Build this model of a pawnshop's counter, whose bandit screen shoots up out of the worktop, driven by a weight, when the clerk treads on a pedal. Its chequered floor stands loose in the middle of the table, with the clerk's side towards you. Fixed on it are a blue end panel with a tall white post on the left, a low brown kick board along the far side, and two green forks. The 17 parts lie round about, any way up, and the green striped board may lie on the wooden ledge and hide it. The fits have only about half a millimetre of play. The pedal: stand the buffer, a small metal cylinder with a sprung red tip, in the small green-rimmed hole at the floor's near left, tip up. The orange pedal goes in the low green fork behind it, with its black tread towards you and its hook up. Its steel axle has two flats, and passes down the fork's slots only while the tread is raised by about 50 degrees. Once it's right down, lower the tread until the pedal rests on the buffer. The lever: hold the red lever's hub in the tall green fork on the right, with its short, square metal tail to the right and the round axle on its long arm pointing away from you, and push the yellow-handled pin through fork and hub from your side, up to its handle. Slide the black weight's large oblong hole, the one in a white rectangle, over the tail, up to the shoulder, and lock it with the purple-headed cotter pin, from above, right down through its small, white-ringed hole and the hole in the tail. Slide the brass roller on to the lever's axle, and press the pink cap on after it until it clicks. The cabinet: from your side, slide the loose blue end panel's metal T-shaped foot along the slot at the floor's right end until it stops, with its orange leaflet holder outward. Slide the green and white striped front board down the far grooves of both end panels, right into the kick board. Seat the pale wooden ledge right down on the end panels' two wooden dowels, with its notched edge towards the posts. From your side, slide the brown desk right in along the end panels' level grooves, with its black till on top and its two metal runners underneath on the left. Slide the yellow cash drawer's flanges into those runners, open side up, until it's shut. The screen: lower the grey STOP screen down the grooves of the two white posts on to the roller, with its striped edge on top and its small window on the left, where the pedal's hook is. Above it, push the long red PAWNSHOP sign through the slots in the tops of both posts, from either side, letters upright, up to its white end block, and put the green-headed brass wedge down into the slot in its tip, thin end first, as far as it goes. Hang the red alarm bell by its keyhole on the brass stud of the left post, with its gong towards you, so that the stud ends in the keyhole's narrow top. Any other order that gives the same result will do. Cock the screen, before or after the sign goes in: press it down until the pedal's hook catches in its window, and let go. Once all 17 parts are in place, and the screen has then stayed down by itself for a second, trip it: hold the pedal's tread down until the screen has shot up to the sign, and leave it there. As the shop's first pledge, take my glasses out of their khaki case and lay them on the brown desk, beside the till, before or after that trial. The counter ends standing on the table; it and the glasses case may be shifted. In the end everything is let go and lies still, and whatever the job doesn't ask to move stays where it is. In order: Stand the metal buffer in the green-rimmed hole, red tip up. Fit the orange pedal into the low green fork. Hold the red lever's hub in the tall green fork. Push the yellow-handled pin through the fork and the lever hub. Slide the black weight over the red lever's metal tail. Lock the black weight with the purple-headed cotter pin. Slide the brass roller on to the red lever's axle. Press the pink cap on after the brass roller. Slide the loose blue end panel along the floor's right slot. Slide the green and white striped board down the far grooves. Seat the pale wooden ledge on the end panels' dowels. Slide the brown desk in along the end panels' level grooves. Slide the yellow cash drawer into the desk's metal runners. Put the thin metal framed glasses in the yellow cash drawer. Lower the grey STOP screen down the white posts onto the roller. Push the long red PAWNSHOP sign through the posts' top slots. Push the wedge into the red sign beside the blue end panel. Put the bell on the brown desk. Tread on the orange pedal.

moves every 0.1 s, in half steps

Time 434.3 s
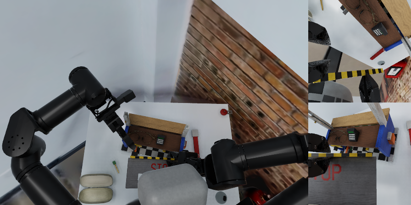C566 R519746294457587525493525403008e616646277 L485741305550568447543427447030e410675290

L559484490466488497500
L551486490468490498500
L534492494478494500500e540482521
Re504510504 L527496492484496499500
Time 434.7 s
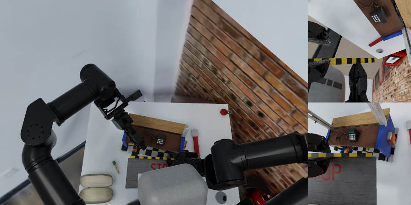C566 R519746294457587526493525403008e616646277 L494738303556555438543417465030e419673296

Re504512504 L527498490486496501500
L525498490488496501500
L519498491490498499500e523478508
L512500495494498500500e518472505
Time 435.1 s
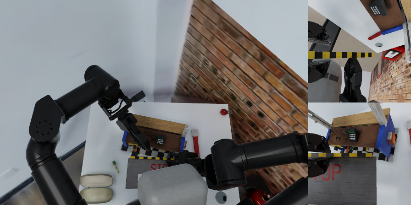C566 R519746294457587525493525403008e617647278 L499737301558549435543414473030e423672298

L505506492496500504500
L509504491
L512504493496500500500
L512502493e520474503
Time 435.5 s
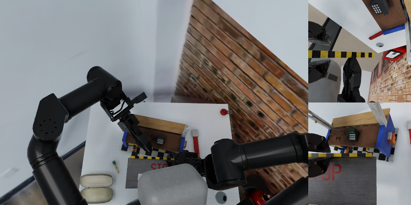C566 R519746294457587526493525403008e617647278 L501737300559548435544413476030e425669298

L511502491496500498500e522466502
L503504490
L500504494
hold
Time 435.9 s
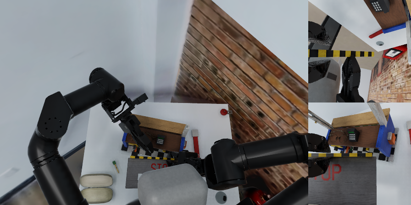C566 R519746294457587526493525403008e617647278 L502738299559547434543413477030e427666299

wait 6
L509504491502500500500
L519510485
L511508489502500500500
L507508489e508480497
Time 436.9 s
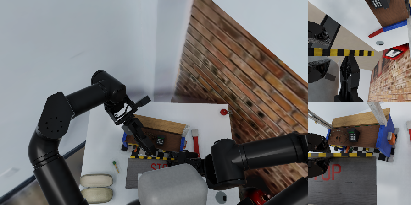C566 R519746294457587526493525403008e617647278 L505739297559547435543413476030e428665299

L511508489e510478497
L507510487502502502500
L505510490
L507506491
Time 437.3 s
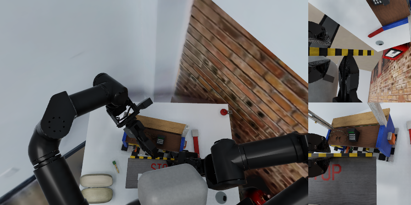C566 R519746294457587526493525403008e617647278 L507740295559548435543413475030e429662298

L507508491
L507508491
L505508492e506490500
L504504496e506490500
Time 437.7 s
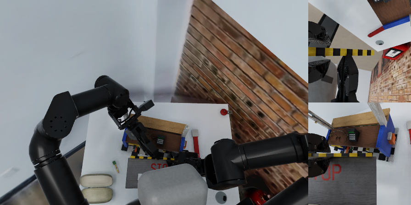C566 R519746294457587526493525403008e617647278 L508741293559548435543413475030e430662298

hold
hold
hold
hold
L500500500500500500469
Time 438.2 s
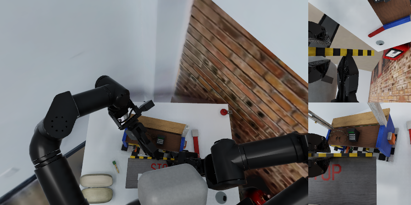C566 R519746294457587526493525403008e617647278 L508742293558548435543413475026e430661298

L500500500500500500469
L500500500500500500477
L500500500500498500483
L500500500500498500483
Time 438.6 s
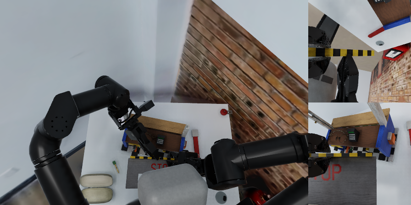C566 R519746294457587526493525403008e617647278 L508742293558548435543414475017e430661298

L500500500500500500483
hold
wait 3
R500500500500500500517
R500500500500500500517
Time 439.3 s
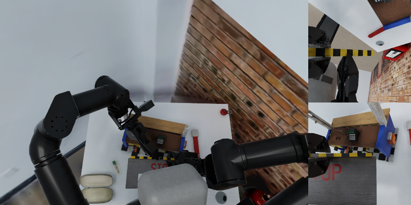C566 R519746294457587526493525403013e617647278 L508742293558549435543414475018e430661298

R500500500500500500515
R500500500500500500506
hold
hold
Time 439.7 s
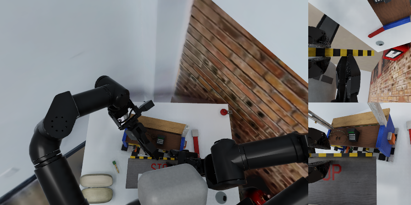C566 R519746294457587526493525403023e617647277 L508742293558548435543414475018e430661298

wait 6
R506490498
R510478493
R523466492500500502500
R536460493500502502500
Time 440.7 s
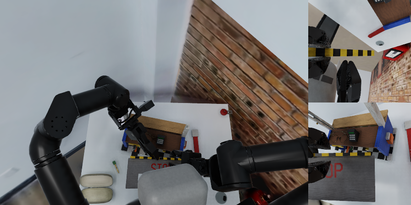C566 R522743293457587525493524403023e620647273 L508742293558548435543414475018e430661298

R554470504498506504500 L499492508508502497490
R565480511496508506500 L497486518514506495490
R547492511496508504500 L499486516512504493490
R545504515494508504500 L501484518514504493490
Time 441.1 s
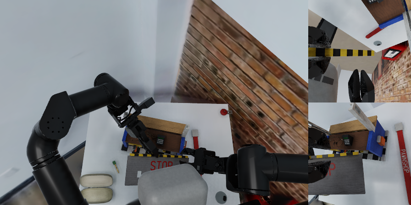C566 R533738294455586525487521403023e634656259 L508740296558552437540415467018e429660297

R558516520492510505500 L497482520518506493490
R566520523492514507500 L500476526521508490490
R541514511494508504500 L501484516514506495490
R541516511494508504500 L501484516514506495490
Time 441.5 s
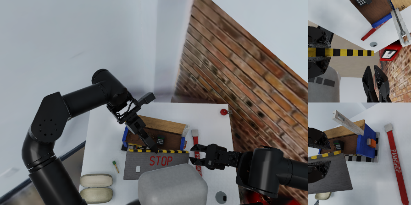C566 R544741299454585524480517403023e642669248 L507737300557556440535418455018e426658295

R555522516492510507500 L497482520518508493490
R566524519491512509500 L498476526521508490490
R541516511492508505500 L499484516514506493490
R541516513492510505500 L499484516514506493490
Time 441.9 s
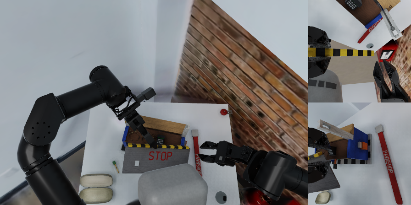C566 R554744302452585523474512404023e645681238 L507734304557560444528422445018e424656294

R555520518492510505500 L498482522518508493490
R568526521490514507500 L498474526521508490490
R541518509492508505500 L501482516516506493490
R541518511492508507500 L499484516516506493490
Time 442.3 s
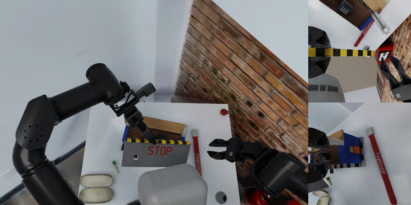C566 R565748306450584523467506406023e646689229 L506731308557564449522428434018e422654292

R553520518492510507500 L498482522520508493490
R568528521490514507500 L498474528521508490490
R541518511492508505500 L501482516514506493490
R543518513492510505500 L499484516514506495490
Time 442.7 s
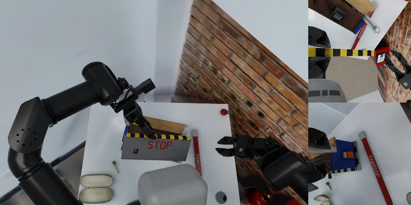C566 R574751309449583522461501408023e645693224 L506727312558567454516435426018e420653290

R553520518492510507500 L498482522520508493490
R570526523490512507500 L498474528523508490490e477504486
R545518511492508503500 L499482514514506493490
R545518513492510503500 L501482516516506493490
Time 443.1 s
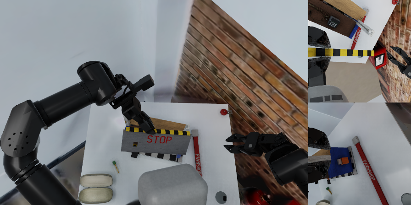C566 R585754313447582522455494411023e645694222 L505724317559570460508445417018e416653288

R553520516492510507500 L500482524522508492490
R564524521492512507500 L498476528523508490490
R559524518490510505500 L498470530525512488490
R557522518490510505500 L497466536531514488490
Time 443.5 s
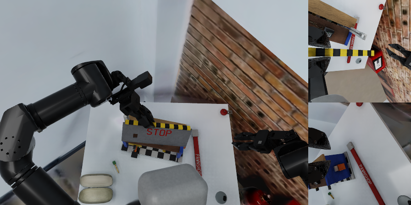C566 R597758318445581521449488415023e645694222 L505719324561572468499461408018e413653285

R535514511494506502500 L497464542535514487490
R512508501 L497464538533512488490
R498502496 L498478522519508491490e481514491
R498502496 L497482518516508493490e483516493
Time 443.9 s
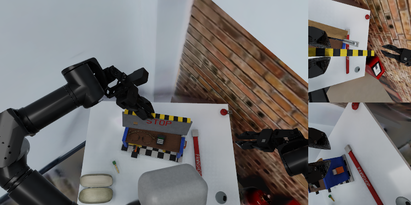C566 R600759319445581521447486416023e645693223 L504714331564573477489479403018e409654282

L499484520517508491490
L500480522519506491490
L499488514512504495490
L501496512510504495490
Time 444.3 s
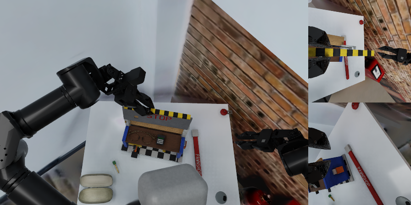C566 R600759318445581521448486416023e645693223 L504711334567573482484490402018e407656281

L499498514512506495490
L497500514512504495490
L498500506508502497490
L500506502
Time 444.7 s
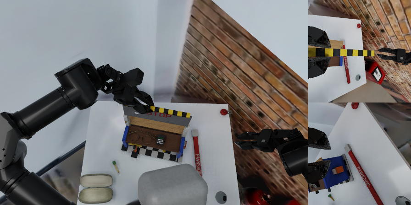C566 R600759318445581521448486416023e645693223 L504711336568572485482497402018e405658281

L502510502
L500512502502502498490
L500510500
L498506500
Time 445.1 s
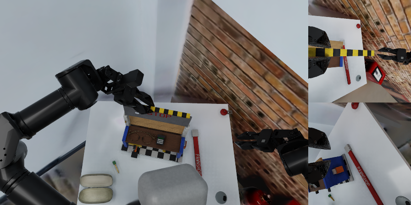C566 R600759318445581521448486416023e645693223 L504713337568572485481498402018e405659281

hold
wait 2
L500506502
L498510502504500500490
L498510502
